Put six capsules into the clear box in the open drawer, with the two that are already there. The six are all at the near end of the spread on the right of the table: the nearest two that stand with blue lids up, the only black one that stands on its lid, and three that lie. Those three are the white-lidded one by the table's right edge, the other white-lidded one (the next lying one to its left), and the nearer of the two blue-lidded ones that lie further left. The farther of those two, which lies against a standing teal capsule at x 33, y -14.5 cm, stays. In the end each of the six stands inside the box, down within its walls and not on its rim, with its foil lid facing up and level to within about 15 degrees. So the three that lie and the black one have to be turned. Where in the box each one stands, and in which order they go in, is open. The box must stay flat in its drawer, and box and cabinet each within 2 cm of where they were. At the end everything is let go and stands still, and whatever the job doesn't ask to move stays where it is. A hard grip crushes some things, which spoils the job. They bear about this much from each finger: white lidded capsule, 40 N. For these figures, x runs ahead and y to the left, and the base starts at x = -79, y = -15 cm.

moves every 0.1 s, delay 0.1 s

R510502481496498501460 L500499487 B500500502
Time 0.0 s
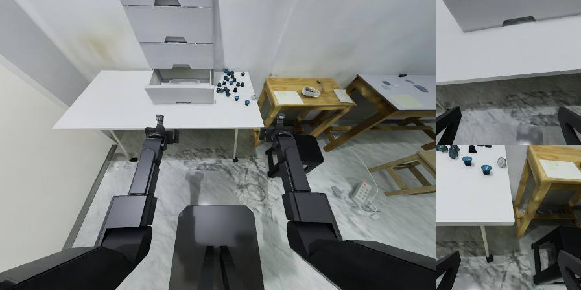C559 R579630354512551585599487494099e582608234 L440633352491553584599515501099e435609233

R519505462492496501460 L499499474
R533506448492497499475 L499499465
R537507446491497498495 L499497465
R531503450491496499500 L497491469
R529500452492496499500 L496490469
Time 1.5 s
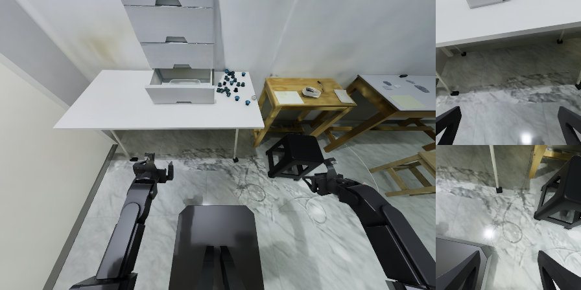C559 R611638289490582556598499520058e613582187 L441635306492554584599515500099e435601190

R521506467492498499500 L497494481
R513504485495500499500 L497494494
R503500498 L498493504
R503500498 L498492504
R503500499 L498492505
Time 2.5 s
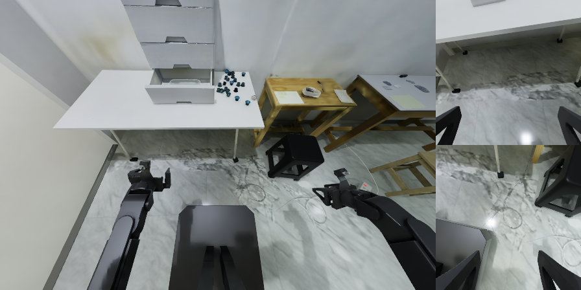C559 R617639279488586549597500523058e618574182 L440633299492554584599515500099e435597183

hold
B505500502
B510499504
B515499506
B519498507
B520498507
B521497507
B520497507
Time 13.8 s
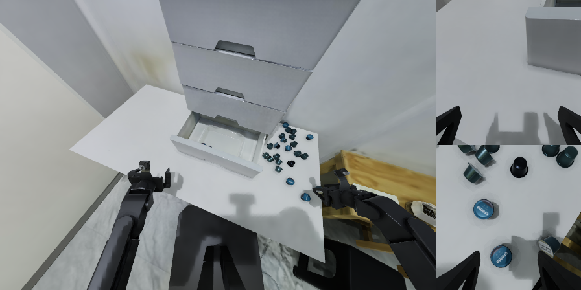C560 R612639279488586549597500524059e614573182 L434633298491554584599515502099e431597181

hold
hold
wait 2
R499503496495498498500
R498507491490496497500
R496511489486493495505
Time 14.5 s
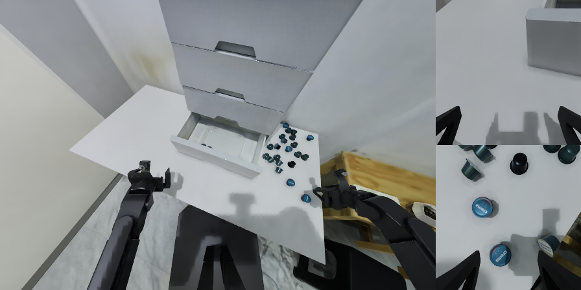C560 R612640277489589544597500525059e614573182 L434633297491554584599515502099e430597181

R496513488483491494505
R494514491484491494505
R496514493485491494500
R497522496490494496500
R500528501495497498500
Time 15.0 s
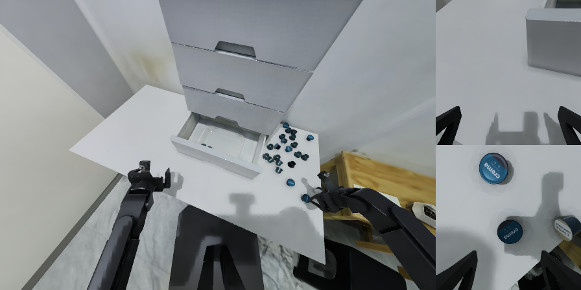C560 R610647270494598517593500537065e619572189 L434633297491554584599515502099e430597181

R500527501
R499523500
R498514500
R495508500
R495504501
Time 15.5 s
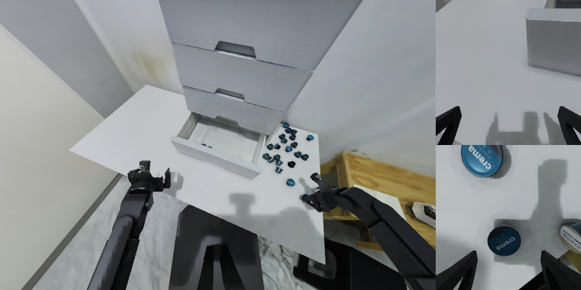C560 R612655270496599513592499539065e620575194 L434633297491554584599515502099e430597181

R495503501
R495503501
R496503500
R498502500
hold
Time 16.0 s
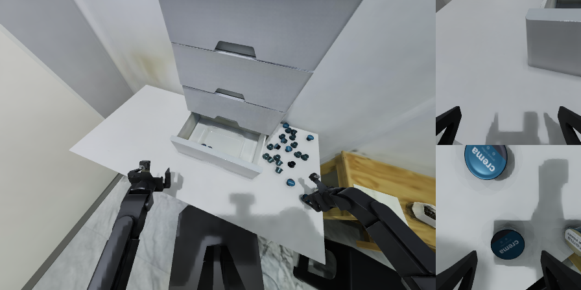C560 R611656271495599513592499539065e619576194 L434633297491554584599515502099e430597181

hold
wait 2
R498501502
R498503504
R498508503
R500510501
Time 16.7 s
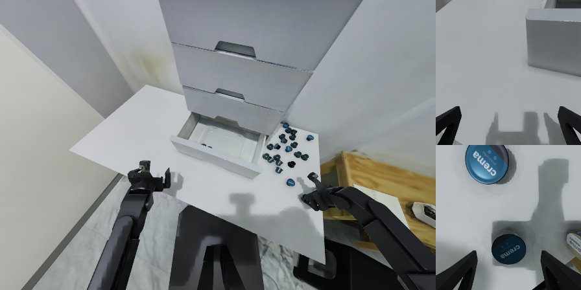C560 R610657272495599514592499539065e619577195 L434633297491554584599515502099e430597181

R500510499
R500508499
R500507500
R500508500
R500508500
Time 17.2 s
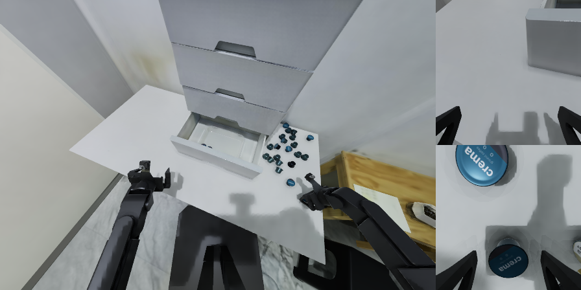C560 R610662272495599514592499539065e618578196 L434633297491554584599515502099e430597181

R500505499
R500502499500500500495
R500500500500500500495
R500500499500500500492
R500500499500500500492
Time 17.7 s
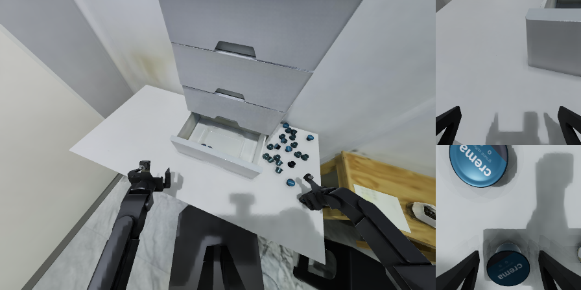C560 R610664272495599514592499539059e617579197 L434633297491554584599515502099e430597181

R500500499500500500492
R500500499500500500492
R500500499500500500492
R500500499500500500492
R500500499500500500492
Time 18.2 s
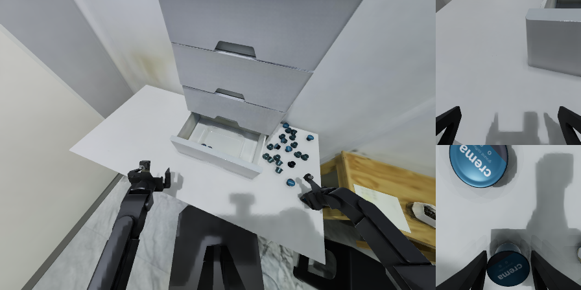C560 R610664272495599514592499539043e617579197 L434633297491554584599515502099e430597181

R500500499500500500492
R500500499500500500492
R500500499500500500492
R500500499500500500495
R500500499500500500495
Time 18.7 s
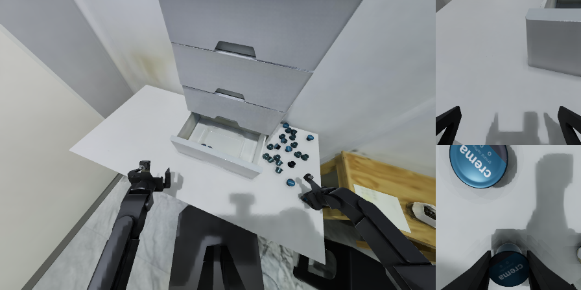C560 R610664272495599514592499539036e617579197 L434633297491554584599515502099e430597181

R500500499500500500506
hold
hold
hold
R500488500
R500476500
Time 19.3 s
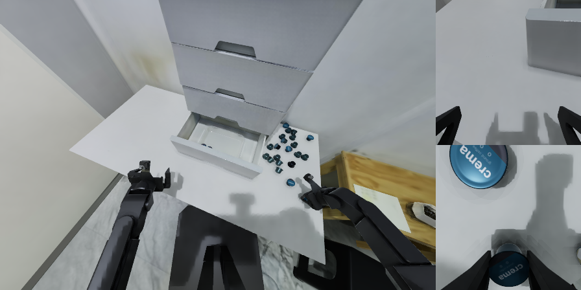C560 R610663272495599514592499539036e617579197 L434633297491554584599515502099e430597181

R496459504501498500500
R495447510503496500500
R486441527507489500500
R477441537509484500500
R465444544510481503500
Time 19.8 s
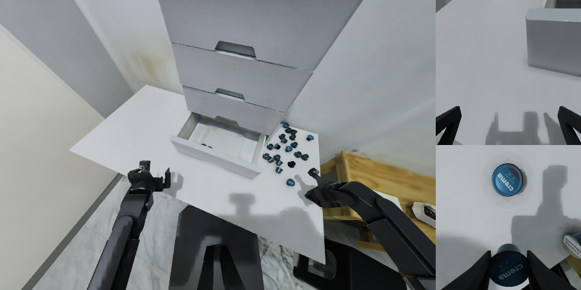C560 R604646274492599513589501545036e620575196 L434633297491554584599515502099e430597181

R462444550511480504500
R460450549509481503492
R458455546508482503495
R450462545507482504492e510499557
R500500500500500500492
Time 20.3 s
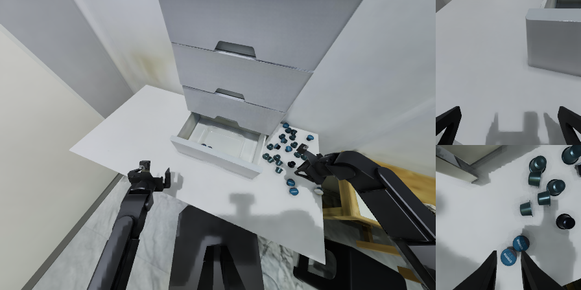C560 R583626295477595521572502570024e624576212 L434633297491554584599515502099e430597181

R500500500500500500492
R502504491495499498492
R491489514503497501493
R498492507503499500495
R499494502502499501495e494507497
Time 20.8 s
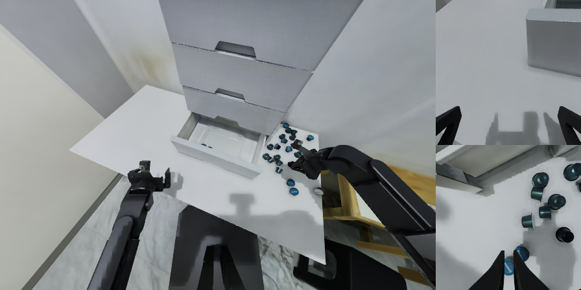C559 R582622296477595520570502571008e628572217 L436629295490554584599515502099e433593178

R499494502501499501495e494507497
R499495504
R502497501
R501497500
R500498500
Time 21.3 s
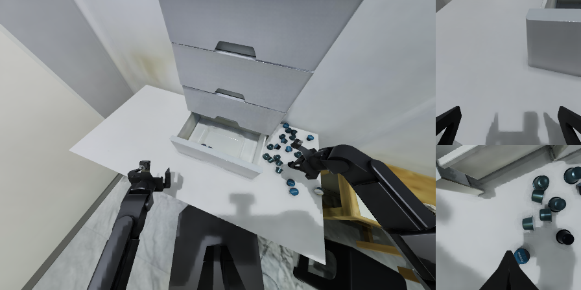C559 R581621296475595520569503572000e626574215 L436629295490554584599515502099e433593178

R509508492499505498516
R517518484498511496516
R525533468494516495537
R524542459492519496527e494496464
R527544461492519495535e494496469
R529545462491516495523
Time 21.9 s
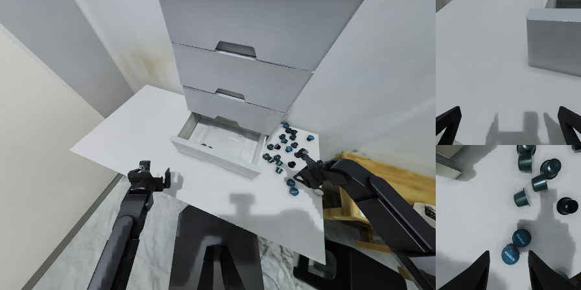C559 R591632288488597521584499554044e625574205 L436629295490554584599515502099e433593178

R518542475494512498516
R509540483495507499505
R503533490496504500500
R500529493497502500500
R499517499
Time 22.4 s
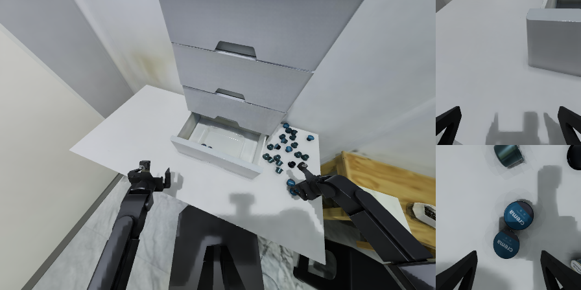C559 R599648280494598517591498541064e621575200 L436629295490554584599515502099e433593178

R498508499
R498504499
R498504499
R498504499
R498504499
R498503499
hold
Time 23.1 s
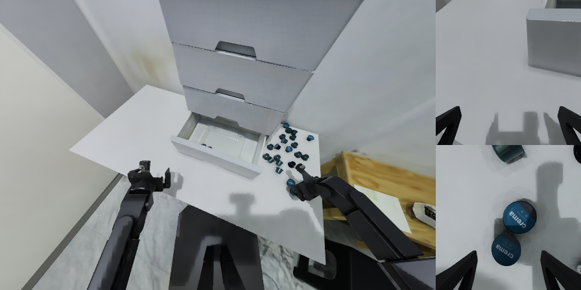C559 R599651280495599516592498540064e620577201 L436629295490554584599515502099e433593178

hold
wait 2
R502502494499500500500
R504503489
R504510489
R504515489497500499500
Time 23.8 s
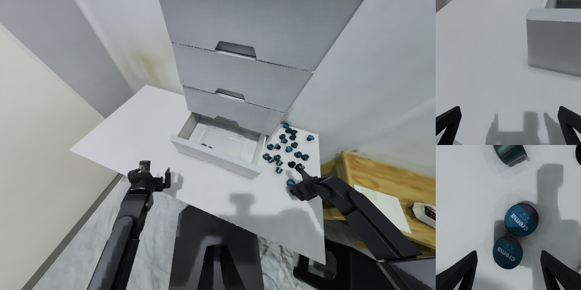C559 R598652280494598517591498541064e620577201 L436629295490554584599515502099e433593178

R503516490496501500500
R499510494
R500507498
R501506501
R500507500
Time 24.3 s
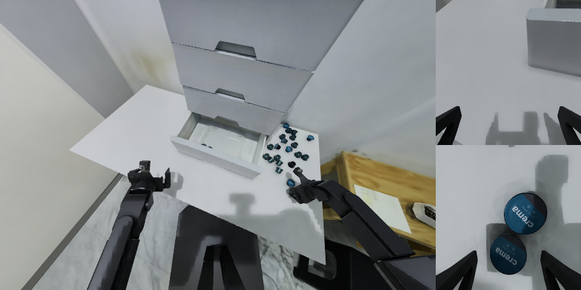C559 R599657277494599514592499540064e619578201 L436629295490554584599515502099e433593178

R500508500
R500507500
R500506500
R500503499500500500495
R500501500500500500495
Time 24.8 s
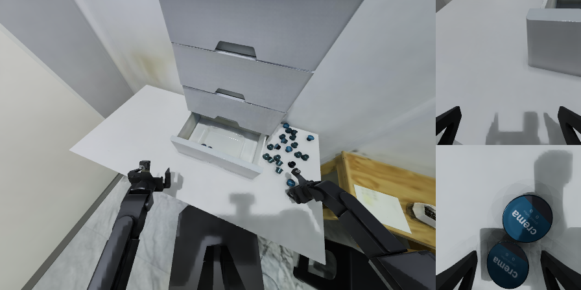C559 R599660278494599514592500540064e618579202 L436629295490554584599515502099e433593178

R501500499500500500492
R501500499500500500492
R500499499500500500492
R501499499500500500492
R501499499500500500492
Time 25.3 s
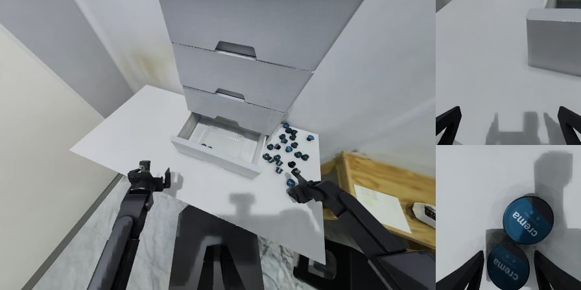C559 R599661278494599515592500540049e618579202 L436629295490554584599515502099e433593178

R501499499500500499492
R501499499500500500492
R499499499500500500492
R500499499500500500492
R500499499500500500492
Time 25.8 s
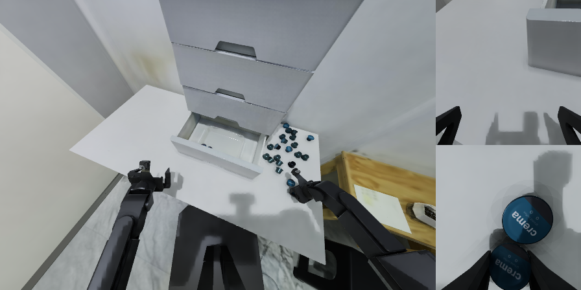C559 R599661278494599515591499540035e618579202 L436629295490554584599515502099e433593178

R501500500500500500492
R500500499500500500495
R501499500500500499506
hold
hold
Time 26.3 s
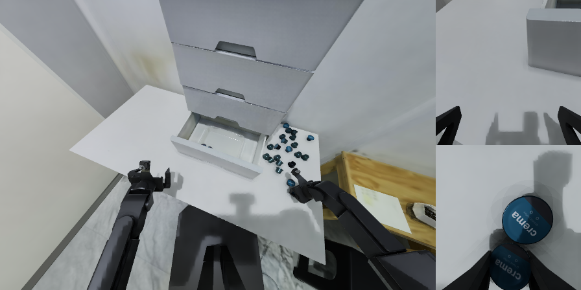C559 R599661278494599515591499540035e618579202 L436629295490554584599515502099e433593178

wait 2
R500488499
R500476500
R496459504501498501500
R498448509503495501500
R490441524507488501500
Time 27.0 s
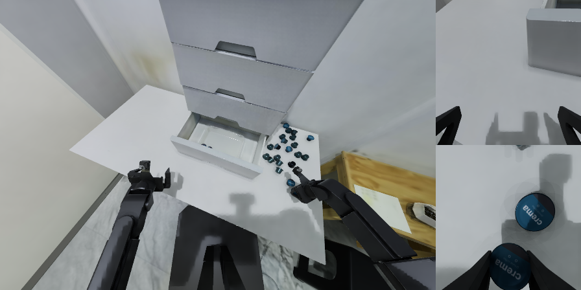C559 R597652277492599513591502541035e620578201 L436629295490554584599515502099e433593178

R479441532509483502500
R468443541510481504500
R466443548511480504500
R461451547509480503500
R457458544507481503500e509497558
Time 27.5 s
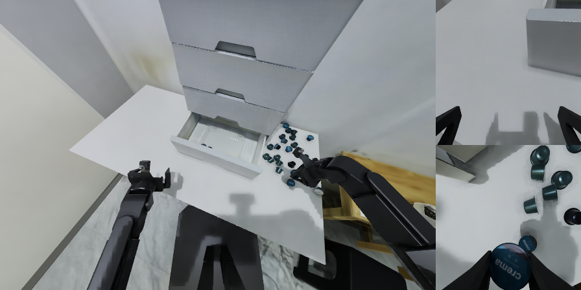C559 R584626292481596520576502565035e625574212 L436629295490554584599515502099e433593178

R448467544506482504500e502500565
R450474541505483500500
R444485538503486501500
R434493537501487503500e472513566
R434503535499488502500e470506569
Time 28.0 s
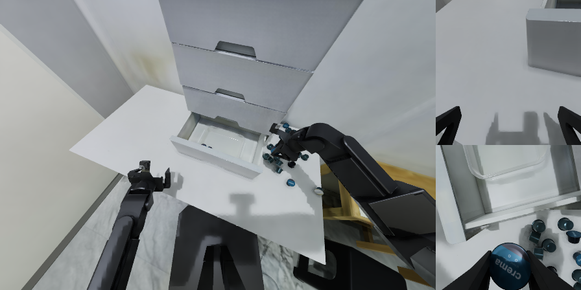C559 R557613311472594520555498584035e621578241 L436629295490554584599515502099e433593178

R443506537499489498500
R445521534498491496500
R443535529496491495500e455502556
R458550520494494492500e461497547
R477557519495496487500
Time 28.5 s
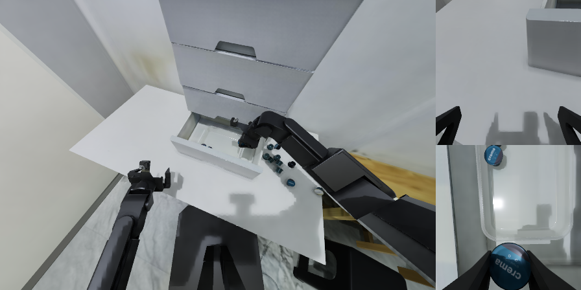C559 R528623325472595512538499593035e602582268 L435629295490554584599515502099e433593178

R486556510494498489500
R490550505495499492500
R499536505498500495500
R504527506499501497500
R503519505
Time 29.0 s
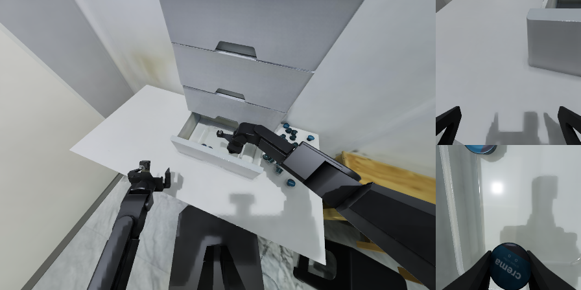C559 R522646328484599506535500594035e589583277 L435629295490554584599515502099e433593178

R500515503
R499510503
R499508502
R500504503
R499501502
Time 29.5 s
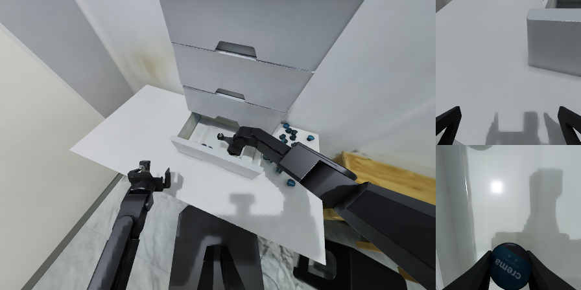C559 R522652329485599506536500593035e587584277 L435629295490554584599515502099e433593178

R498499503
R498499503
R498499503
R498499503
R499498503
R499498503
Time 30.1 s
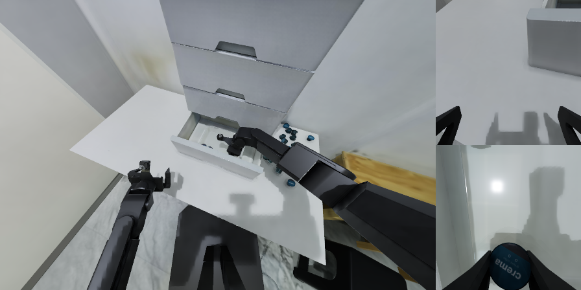C559 R522653329485599506536500593035e587584278 L435629295490554584599515502099e433593178

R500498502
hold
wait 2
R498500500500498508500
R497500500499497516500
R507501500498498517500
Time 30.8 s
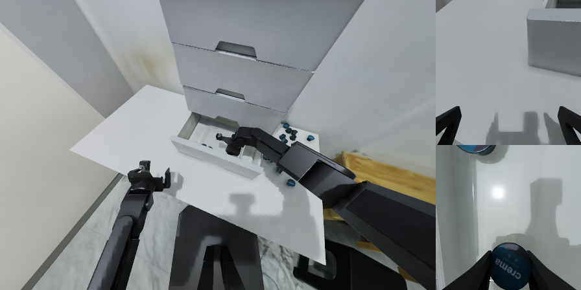C559 R518652328476597506531502595035e587583278 L435629295490554584599515502099e433593178

R515502503498499516500
R521505505498502507500
R518505506499504499500
R509501504
R507499503
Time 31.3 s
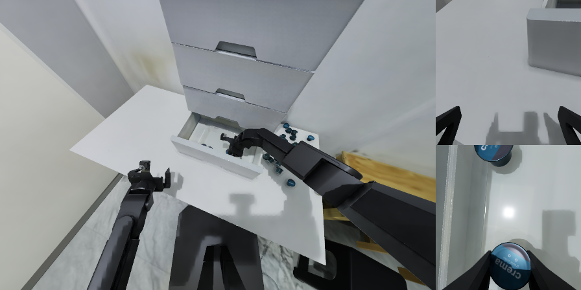C559 R518654328459591502526510596035e590582278 L436629295490554584599515502099e433593178

R507499503
R507499503
R507499503
R507500503
R506500501
R505501501
R503500500
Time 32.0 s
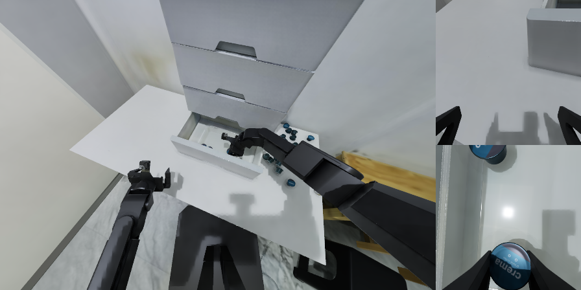C559 R519653329459591503528510596035e590582278 L436629295490554584599515502099e433593178

hold
hold
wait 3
R499500499500500501517
R499500499500500501517
R500500499500500500512
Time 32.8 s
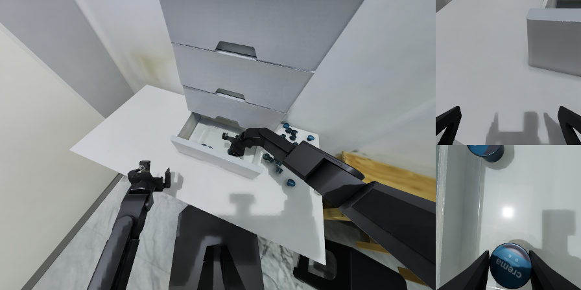C559 R520653329459591503528510596044e591582277 L436629295490554584599515502099e433593178

hold
hold
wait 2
R500495500
R501490501
R499482502
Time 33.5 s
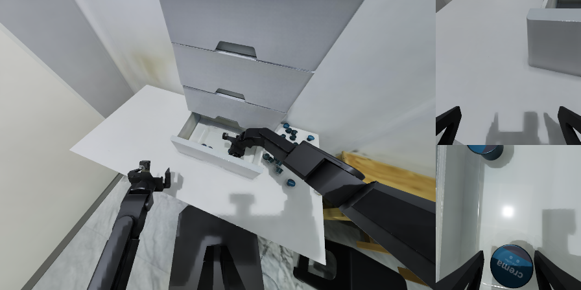C559 R521653329460591502528510595051e591582277 L436629295490554584599515502099e433593178

R498478502
R497470503
R499465503502500500500
R505455502505500499507
R509447498506500498507
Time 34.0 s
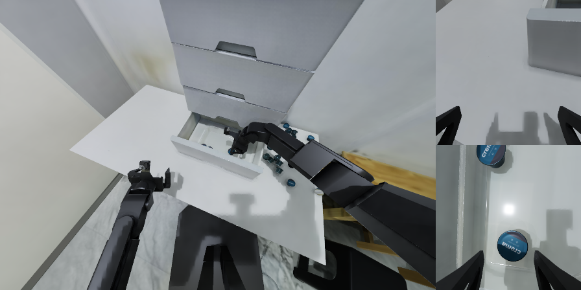C559 R523642329462592502530510595052e596580276 L436629295490554584599515502099e433593178

R522443490507499497509
R532444482507496498506
R546459474505493498506
R555474468503491498500
R559490464501490499500
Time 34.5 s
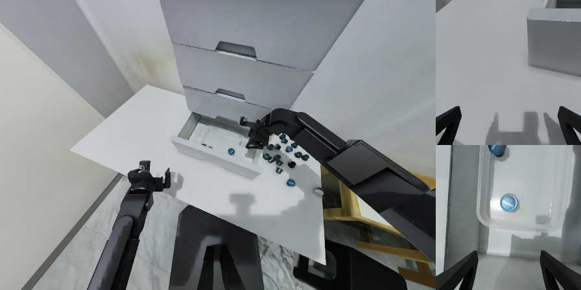C559 R540618323466594509526500597064e614570268 L436629295490554584599515502099e433593178

R559497465500490500500
R561502465499490499500
R561502466499490499500
R564506467499489496500
R564508468499488495500
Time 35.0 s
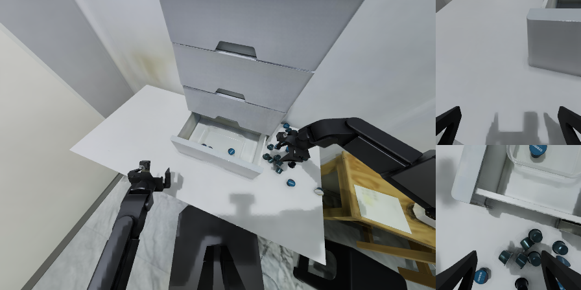C559 R571616307465594503504498600065e634555251 L436629295490554584599515502099e433593178

R550510474498491494500
R538511480498494493500
R528512483500492494500
R527511481499492494500e506486491
R525511481500491493500e507483494
